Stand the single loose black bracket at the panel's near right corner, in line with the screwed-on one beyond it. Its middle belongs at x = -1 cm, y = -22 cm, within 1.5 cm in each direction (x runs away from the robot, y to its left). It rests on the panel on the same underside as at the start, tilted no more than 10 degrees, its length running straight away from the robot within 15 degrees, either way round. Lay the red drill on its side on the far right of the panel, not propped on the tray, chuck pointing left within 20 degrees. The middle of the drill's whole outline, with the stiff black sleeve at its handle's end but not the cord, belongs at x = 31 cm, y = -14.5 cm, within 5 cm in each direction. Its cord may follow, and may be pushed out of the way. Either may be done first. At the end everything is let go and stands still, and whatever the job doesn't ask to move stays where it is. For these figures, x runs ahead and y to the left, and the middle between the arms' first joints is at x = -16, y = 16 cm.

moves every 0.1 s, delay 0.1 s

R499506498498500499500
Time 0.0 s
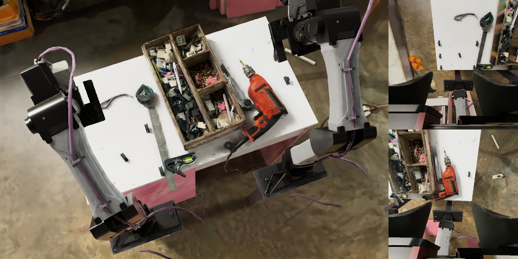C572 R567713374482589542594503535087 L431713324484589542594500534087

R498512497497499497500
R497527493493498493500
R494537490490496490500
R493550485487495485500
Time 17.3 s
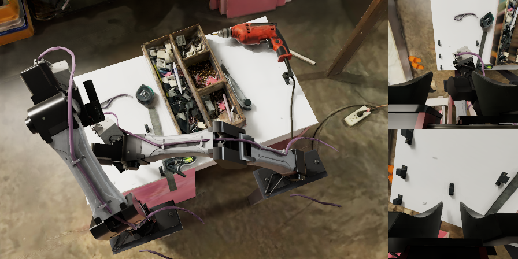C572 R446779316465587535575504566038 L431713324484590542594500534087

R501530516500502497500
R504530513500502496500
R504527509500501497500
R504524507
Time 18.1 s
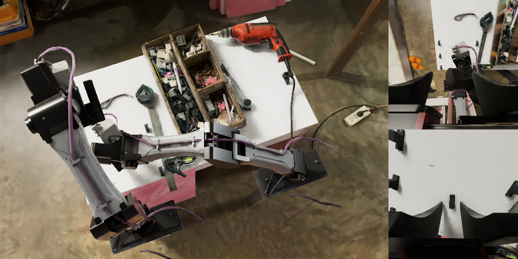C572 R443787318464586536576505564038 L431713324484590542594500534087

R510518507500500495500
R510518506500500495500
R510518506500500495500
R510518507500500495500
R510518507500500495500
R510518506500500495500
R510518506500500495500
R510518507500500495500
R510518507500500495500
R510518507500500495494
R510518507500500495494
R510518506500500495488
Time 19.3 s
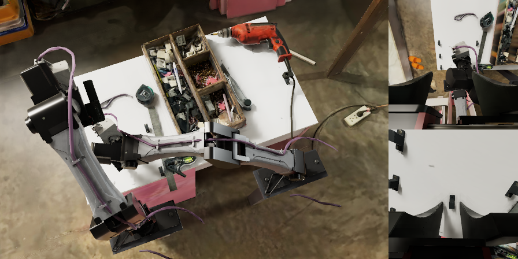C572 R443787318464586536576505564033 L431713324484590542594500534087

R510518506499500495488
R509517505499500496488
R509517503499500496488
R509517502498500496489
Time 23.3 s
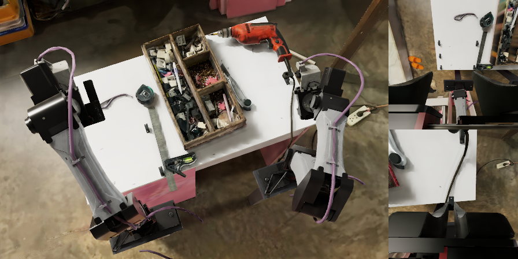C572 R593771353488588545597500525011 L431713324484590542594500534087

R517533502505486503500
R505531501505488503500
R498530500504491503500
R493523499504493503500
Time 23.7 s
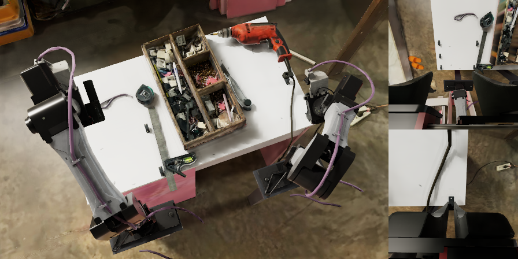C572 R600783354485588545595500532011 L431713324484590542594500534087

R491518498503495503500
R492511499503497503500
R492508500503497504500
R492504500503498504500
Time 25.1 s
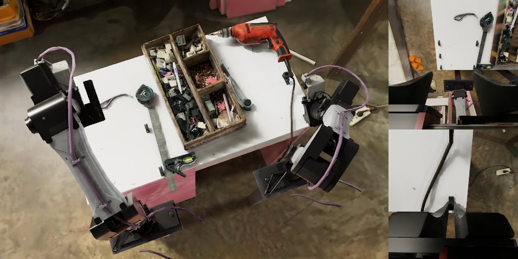C572 R600787354483587547594500535010 L431713324484590542594500534087

R500501500500500500500
R500500500500500500513
R501499500
R501497500500500499514
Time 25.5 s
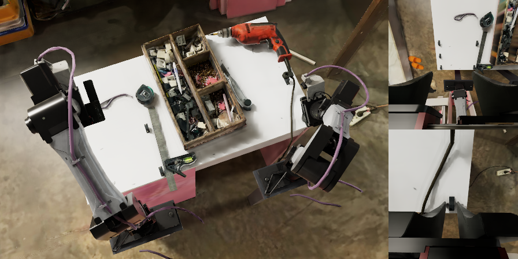C572 R599787354482587547594501535026 L431713324484590542594500534087

R501496500500500499513
R502492500500500499507
R502489500
R503477503
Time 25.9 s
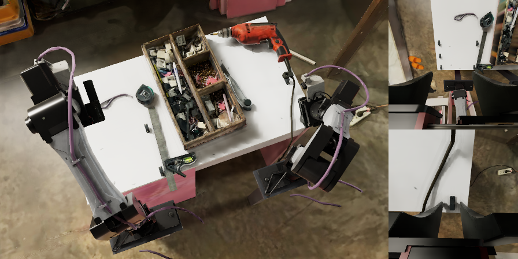C572 R599787353481588544594502535038 L431713324484590542594500534087

R503466507503500498500
R505449514506500497500
R505440516507500497500
R504439517507500497500
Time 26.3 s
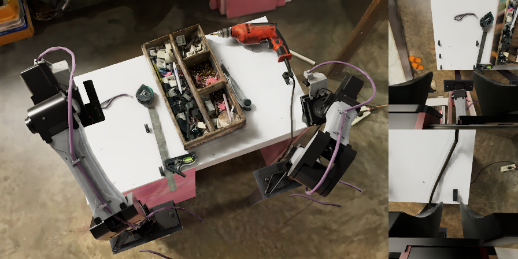C572 R599776352481589542594504534038 L431713324484590542594500534087

R501442517506500497500
R500455514505500498500
R500466511505501498500
R500479507504501499500
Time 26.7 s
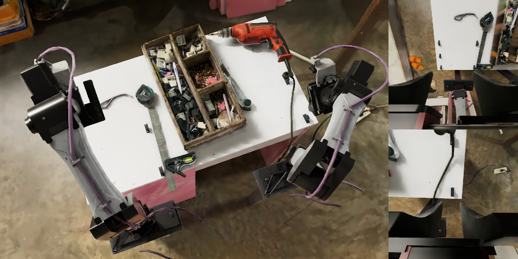C572 R600762356483588544594501535038 L431713324484590542594500534087

R499485505503501499500
R499488504503500499500
R499489504503500499500
R499489504503500500500
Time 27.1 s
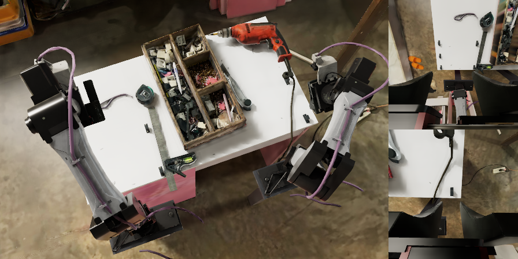C572 R600761356483588544594501534038 L431713324484590542594500534087

R499489504503500500500
R499489505504500499500
R499490505504500499500
R499490505504500500500
R499490504504500500500
R499490505504500499500
R499490505504500499500
R499490504503500500500
R499490504504500499500
R499490505504500499500
R499490505504500499500
R499490505504500499500
R499490505504500499500
R499490504504500499500
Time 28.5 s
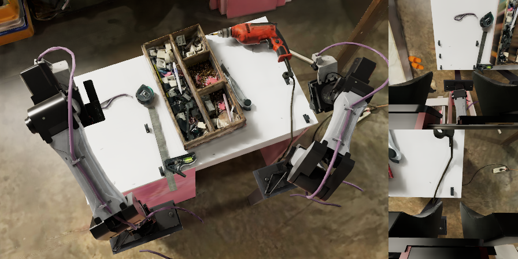C572 R599761356483588544594501534038 L431713324484590542594500534087

R499491504503500499500
R500493504
R500495503
R500495502
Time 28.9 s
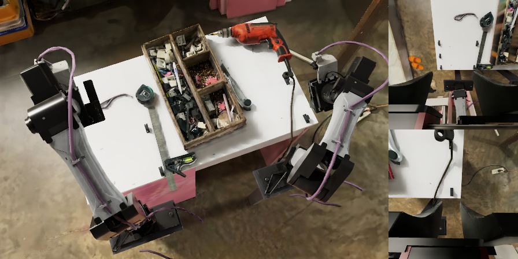C572 R599759357484588546594500534038 L431713324484590542594500534087

R500496502
R500496502
R500496502
R500496502
R500496502
R500497501
R499498500
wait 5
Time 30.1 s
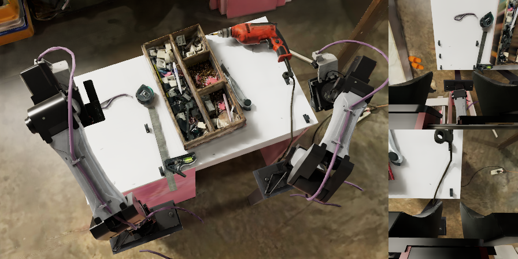C572 R599759357484587546594499534038 L431713324484590542594500534087

done
